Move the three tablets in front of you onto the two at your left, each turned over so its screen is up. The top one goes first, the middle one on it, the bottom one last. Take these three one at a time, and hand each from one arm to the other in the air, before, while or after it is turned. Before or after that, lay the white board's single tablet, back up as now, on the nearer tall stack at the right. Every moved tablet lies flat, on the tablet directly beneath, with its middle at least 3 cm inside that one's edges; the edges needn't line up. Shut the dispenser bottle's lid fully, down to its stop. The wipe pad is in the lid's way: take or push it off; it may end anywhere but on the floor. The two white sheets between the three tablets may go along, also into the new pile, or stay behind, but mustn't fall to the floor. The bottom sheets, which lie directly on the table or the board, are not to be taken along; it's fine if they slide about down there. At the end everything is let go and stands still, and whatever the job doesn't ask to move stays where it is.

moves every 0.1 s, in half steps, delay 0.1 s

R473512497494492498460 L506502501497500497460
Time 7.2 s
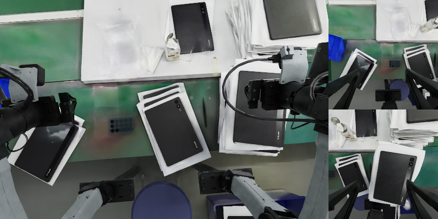C579 R565619288498590544600499506098 L427618279498589546600498507098

R446526494488482493460 L511504500496498494460
R429536493482478490460 L515506500493498491466
R426542485479478489471 L519506497493498486486
R433544480478480486480 L525504498493498486493
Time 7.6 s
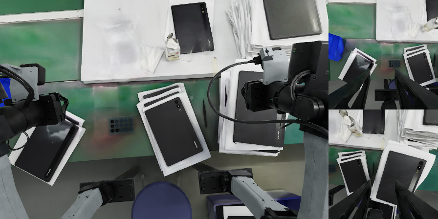C579 R556621288495591541598497518043 L427619279499589545600497509049

R439544474479484484494 L526502496494498484500
R440542467479482482500 L528500497494498484500
R442542464481482479500 L528500497492498483500
R450538465483484479500 L528500497494498484500
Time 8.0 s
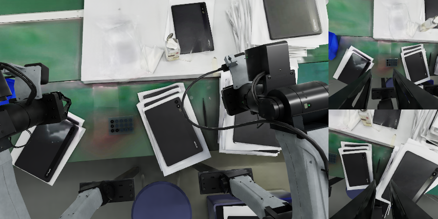C579 R543627286496594533594493533031 L429621279503591542599492510045

R452538460485482478500 L528502495492498483500
R451538457487482475500 L529502493493498482500
R459534458488484477500 L527502494492498483500
R461532455490482474500 L528502495492498483500
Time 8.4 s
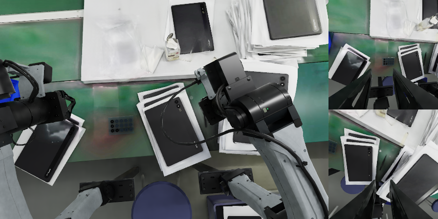C579 R530632279500596527586486549031 L432622280509592539598486511045

R462532451491480470500 L533502495490498483500
R473528456492484473500 L528500495492498483500
R471528451495480472500 L528500495492498483500
R472528449498478469500 L531502494491498481500
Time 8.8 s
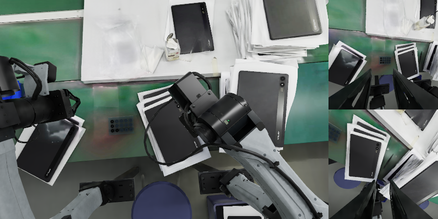C579 R522636274506597525578480560031 L435623280513592536597481513045

R482522457499484473500 L527500494492498483500
R479522452501480472500 L529500493492498483500
R483522449505478469500 L531500494491498481500
R478528436509470465500 L535502494489498480500
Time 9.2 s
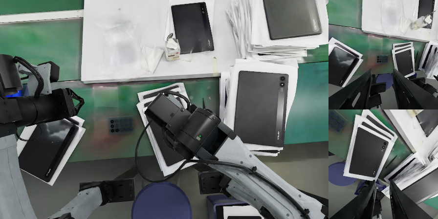C579 R514639267511596527566473570031 L437624280518592533596476515045

R474534430511468464500 L537504494488498477500
R495526456511482470500 L531502494490498483500
R502532464515488471500 L529500493492498483500
R504540465518490473500 L529500493492498483500
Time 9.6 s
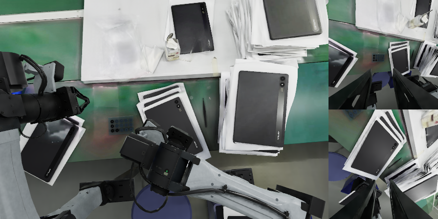C579 R507644256516593533548463580031 L440625280524592530594470516045

R500546459518488473500 L527500492490498483500
R494552454521486476500 L528504490488498482500
R496554459525488478500 L530504491488498482500
R500552461526488481500 L530504491488498482500
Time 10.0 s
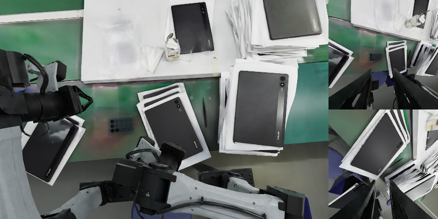C579 R505652248523588541535453581031 L443625280529591529592465518045

R502554460531484483500 L533504490488498482500
R507552459535482485500 L533508490486498481500
R510542467532484488500 L531508489486498481500
R512542468534482491500 L531510489485498480500
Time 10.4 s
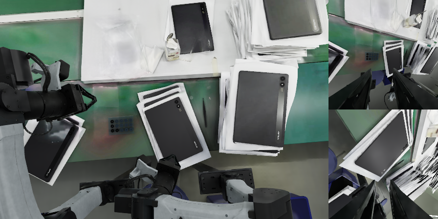C579 R504664237525580555518441578031 L446626281534590527589460520045

R516542468539478495500 L533512488483498479500
R525544463544472495500 L538514488482498477500
R527542464545468498500 L540514487482498475500
R526532474544468504500 L540512487482498475500
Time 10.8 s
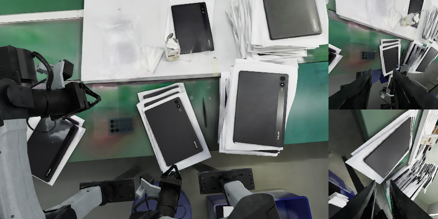C579 R506672230519571568505430571031 L448627281540589524587455522045

R527526483543466508500 L540512489482498475500
R526518490541466511500 L540510489482498475500
R526514491540464513500 L540510489482498475500
R520512498539464515500 L531506489485498480500
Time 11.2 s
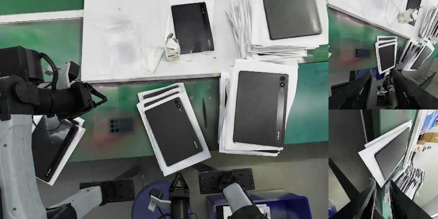C579 R512679223501557582493418557031 L453629281548586520582448526045

R518510503539464517500 L524504491488498486500
R513516516541472516500 L517502490491498490500
R506516522541480516500 L515502491491500490500
R500514524538486514500 L513500490492500492500
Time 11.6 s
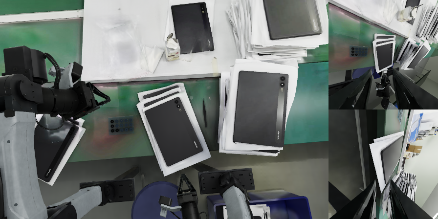C579 R515684223486544589489410543031 L454629281550584518580446528045

R497508523534488512500 L513500490492500492500
R496500520528490510500 L511500490492500492500
R497496518527492507500 L511500490494500493500
R497494516524492506500 L511500490494500493500
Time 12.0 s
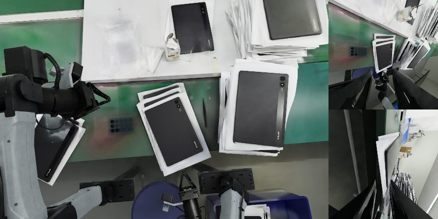C579 R516689226482531593493405530031 L455629281551584518579446528045

R496492514522492505500 L511500490492500492500
R496492514523492503500 L511500490492500492500
R497492512523492501500 L511500490494500493500
R498488510520492500500 L511500490494500493500
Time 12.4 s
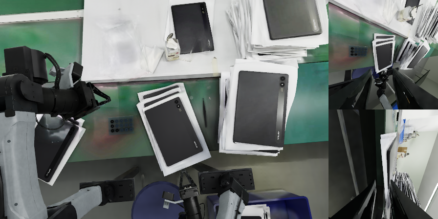C579 R516692227480524595496403523031 L455629281551584518579446528045

R499482508516492498500 L511500490494500493500
R498478506512492497500 L511500490494500493500
R498478506513494495500 L511500490494500493500
R498478506511494494500 L510498491493500495500
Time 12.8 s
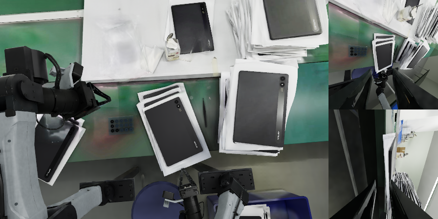C579 R515693228479521596498402521031 L455630281551584518579445528045

R499478506511494494500 L508498492495500496500
R499478506514494493500 L506498492
R498478504511494494500 L502498494
R499476506512494492500 L502500494
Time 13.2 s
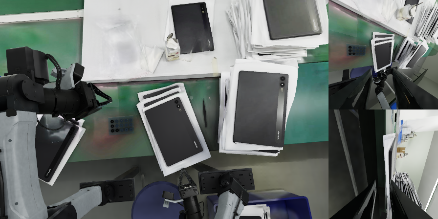C579 R515693228479521595498402521031 L456629281553583517578444529045

R501476507514494493500 L502500494
R499476506512494492500 L502500494
R498478504512494492500 L502500494
R500478504512494492500 L502500494
R500478504512494492500 L502500494
R499476506512494492500 L502500494
R499476506512494492500 L502500496
R498478504512494492500
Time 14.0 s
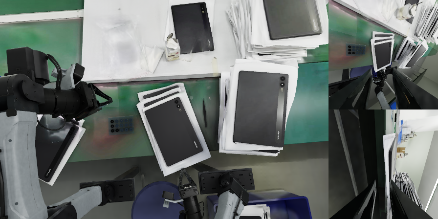C579 R515693228479521595499402521031 L456629280553583517578444529045

R500478504512494492500
R500478504512494492500
R499476506512494492500
R500478504512494492500
R500478504512494492500
R500478504512494492500
R500478504512494492500
R500478504512494492500
R500478504512496492500
R501478507512496492500
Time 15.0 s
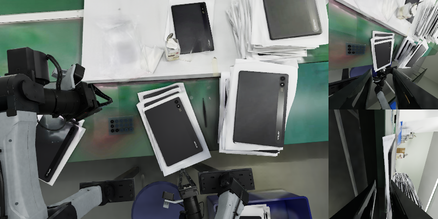C579 R515692227477520595498402520031 L456629280553583516578444529045

R502482505509498493500
R504486506509500495500
R504488506507500494500
R504490506507500494500
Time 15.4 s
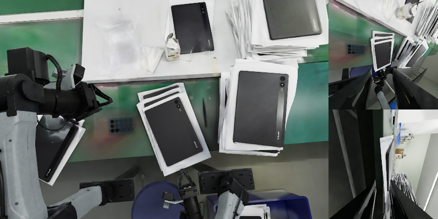C579 R515691228477519595497402519031 L456629280553583516578444529045

R504490506507500494500
R504490506507500494500
R498488521507502494500
R493486536507504494500
R491484546507504494500
R487486545504504495500
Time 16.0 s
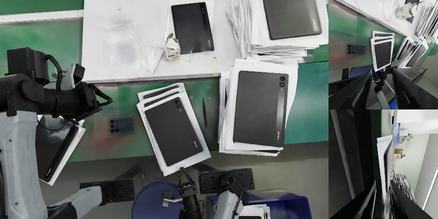C579 R514690230478517596497401517031 L456629280553583516578444529045

R485490530
R482492523
R483494519
R486494518
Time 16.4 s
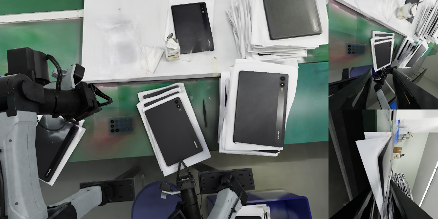C579 R513689236480516597495401515031 L456629280553583516578444529045

R488496512497500501500
R488496512
R489494515
R491494516
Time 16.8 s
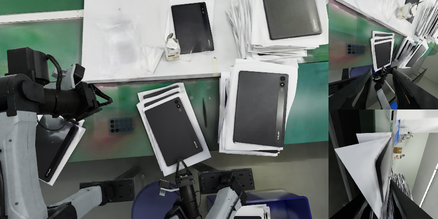C579 R512689238481516597495401515031 L456629280553583516578444529045

R493494512
R493496506
R493496501499498502469
R495496502499498502469
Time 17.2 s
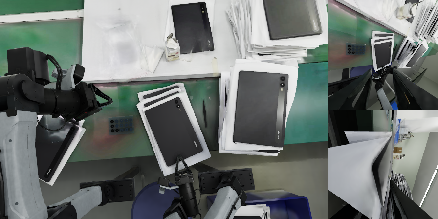C579 R512689240481516597495401516021 L456629280553583516578444529045

R497496503499498502488
R497496501499500502490
R496496500498500504490
R496496500497500503490
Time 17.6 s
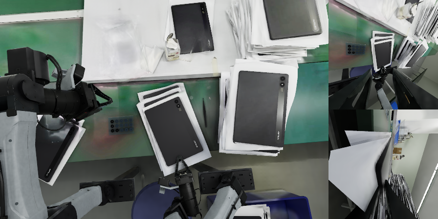C579 R512689240480516597494401515010 L456629280553583516578444529045

R496496500
R496498500
R496498500
R496498500
R496498500
R496498500
R496498500
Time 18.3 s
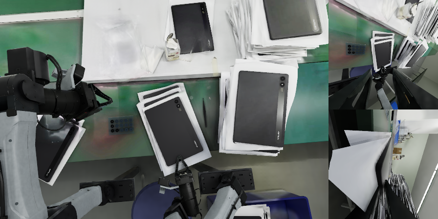C579 R512689240480516597494401515010 L456629280553583516578444529045

R496498500
R494500499
R496502500
hold
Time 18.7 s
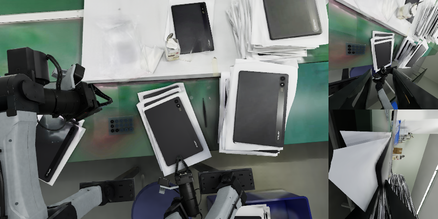C579 R512688240480517597494401516010 L456629280553583516578444529045

hold
hold
hold
hold
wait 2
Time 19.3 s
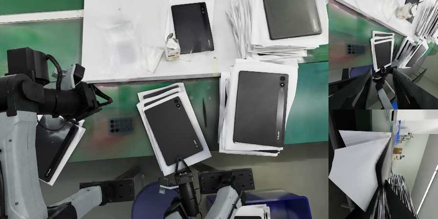C579 R512688241480517597494401516010 L456629280553583516578444529045

hold
R497474501
R496448505
R489418510501500507491
R487400516506500502491
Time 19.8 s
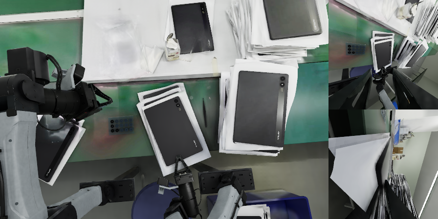C579 R511685241480519596499402519009 L456629280553583516578444529045

R478388525511500500491
R470384529513500501492
R459392530510500507493
R451398527511496509494
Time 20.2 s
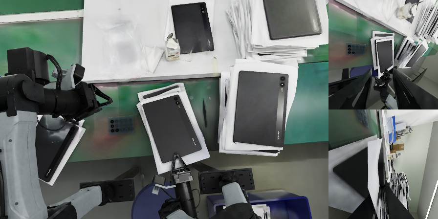C579 R506669245484521596516404523007 L456629280553583516578444529045

R444408524512492512494
R432416521515492520494
R427420518516494529494
R422422519515496535494
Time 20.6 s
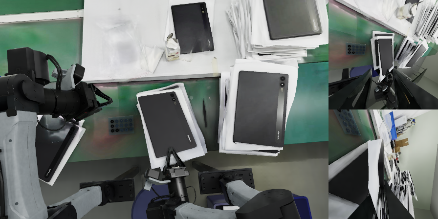C579 R502663248484526595526408530006 L456629280553583516578444529045

R424418519515500541494
R426416520514504548494
R430418522511508550494
R430418522507510553494
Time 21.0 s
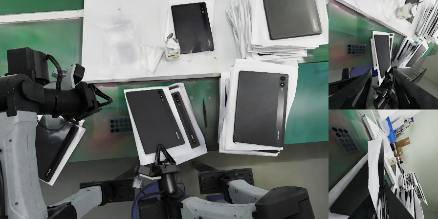C579 R492659251480526594540414532006 L456629280553583516578444529045

R428412521504512561494
R430412520501514564494
R432416521501516564494
R434422522499516563494
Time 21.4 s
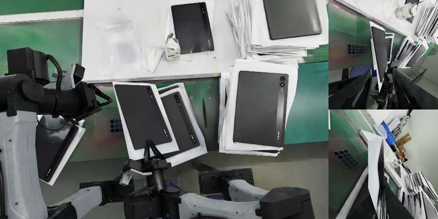C579 R483652255477526594558426535006 L456629280553583516578444529045

R450440515502514551494
R467452510505510539494
R481458505507510529494
R486460503508510523494
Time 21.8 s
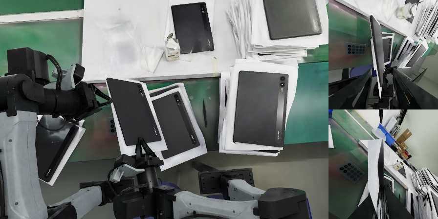C579 R478648256476526594570437535006 L456629280553583516578444529045

R488462503508510521494
R488462503509510519494
R488462503509510519494
R488460503509510519494
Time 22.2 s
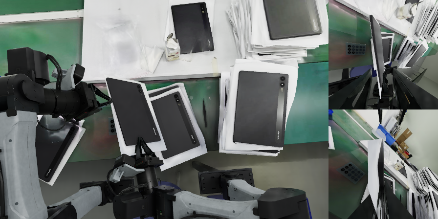C579 R478648256476526594570438535006 L456629280553583516578444529045

R488460503509508519494
R488460503510508517494
R488460503510508517494
R489458504510510517494
R489458504510510517494
R489458504510510517494
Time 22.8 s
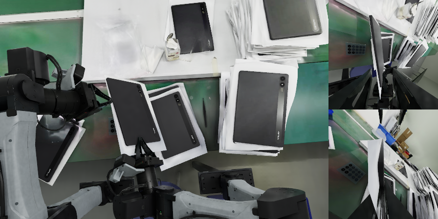C579 R477649256476526593570439535006 L456629280553583516578444529045

R489458504509510519494
R489458504509510519494
R488458503511510520494
R488458503511508520494
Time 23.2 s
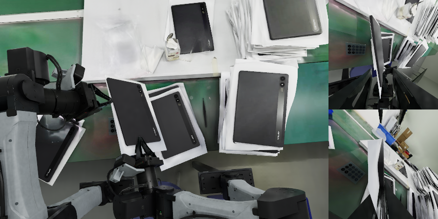C579 R478649256476526593570438535006 L456629280553583516578444529045

R488458503511508520494
R488458503510508517494
R489460504510510517494
R491462505510510517494
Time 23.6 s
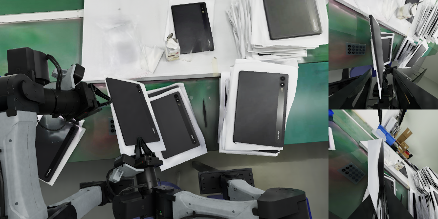C579 R477648256476526593571439536006 L456629280553583516578444529045

R491462505511510516494
R491460505511510516494
R491460505511510516494
R491462505511510516494 L511524500500498500495
R491460505511510516494 L521544502499498497495
R491460505511510516494 L521546502
R491460505511510516494 L519538506503496497500
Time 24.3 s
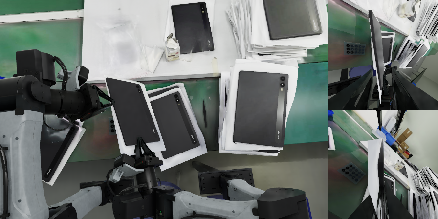C579 R477648256476526593571439536006 L458634280554583514577445531041

R491460505511510516494 L518528510509494500500
R491460505511510516494 L519528506509494500500
R494462504511510516494 L515524505507496499500
R498470504510510513494 L508518506507496499500
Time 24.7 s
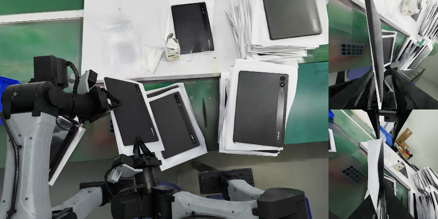C579 R476647256475526593572441535006 L461640280554583514577444532041

R505478504509508510494 L508514506507496499500
R505482504509508508494 L510514502506498501500
R505484504508506506494 L513512501
R507484503508506506494 L511512500
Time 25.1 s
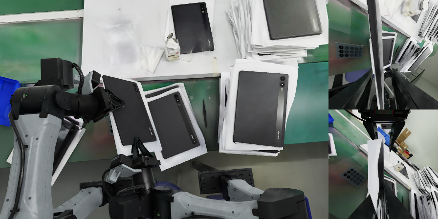C579 R475645256475524594575443534006 L463643281555582516576444532041

R507486503509506504494 L509514500
R509488504508508501494 L505510498
R509488504508508501494 L503506499504498500460
R511488505508508501494 L499502497504498500460
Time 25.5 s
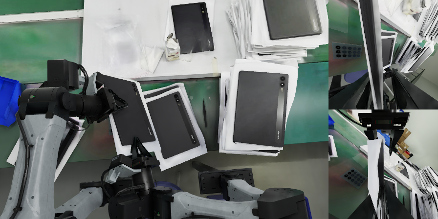C579 R475645256475524594575444534006 L464644281555582515576443533018

R509488504508506501494 L500500496504498502483
R506490501506504501494 L500500496504498500495
R506490501506504501494 L500500496504498502495
R506490501506504501494 L500500496504498502495
R506490501506504501494 L500500496
R506490501506504501494 L500500496
R506490501506504501494 L500500496
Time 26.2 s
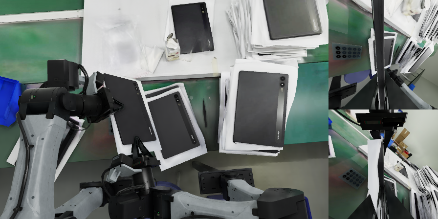C579 R475645257476523594576444533006 L464644281555582516576443532006

R506490502506504501494 L500500496
R506492502506504501494 L499502497
R506492502504504500494 L499502497
R506492502504504502494 L499504497
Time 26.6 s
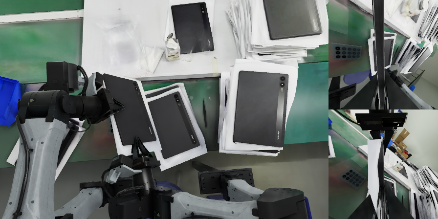C579 R475644257476522595576443532006 L464644281555582518575443532006

R506492502504504502494 L499504497
R506492502504504502494 L499502497
R504492502506504502494 L497502497
R504492502506504502494 L497502497
R504492502504504502494 L497502497
R504492502504504502494 L497502497
R504492502506504502494 L497502497
R504492502506504502494 L497502497
R504492502504504502494 L499502497
R504492502504504502494
R504492502506504502494
R504492502504504502540
R503492503504504502540
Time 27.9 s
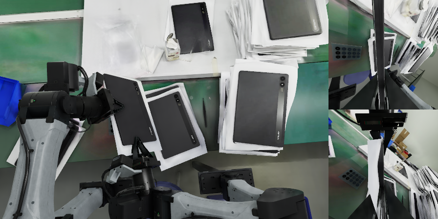C579 R476644257477521595577443531018 L464645281554582518576444533006

R502496501503502499532
R501518498496496494505 L505488504503502493495
R502524496495494491500 L508486508506504492495
R500526496493492491500 L508486508505504493495
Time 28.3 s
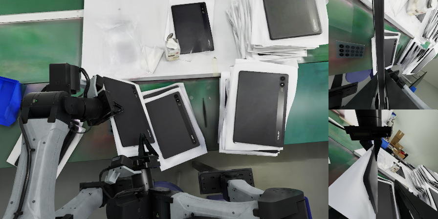C579 R476640257480516597580446526049 L463646280551584516577447535007

R500526496493492491500 L508486508505504493495
R500528496494492489500 L508486508505504493495
R510530467495492487500 L510478511508504491495
R518534438493492486500 L514470513512504488495
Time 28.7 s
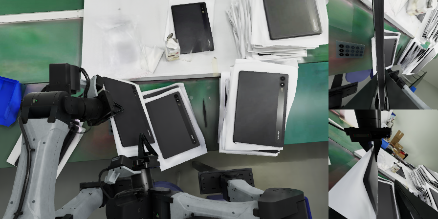C579 R476640257480516597581447526049 L464646280552584516577446535007

R524536423494492484500 L515464515514506487495
R539552421495492476500 L503458512517508496495
R561572429496494463500 L493450510517512505495
R571574448498498460500 L490448509518512508495
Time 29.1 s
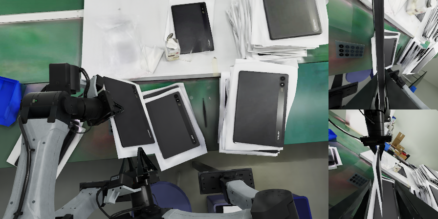C579 R475640244475515596581449529049 L463645280551584516578447533007

R585572459498498454500 L475460502514512519495
R597568463502500451500 L462474492508510527495
R593558472501502452500 L463480490505510528495
R600568476502504444500 L457482488504510532495
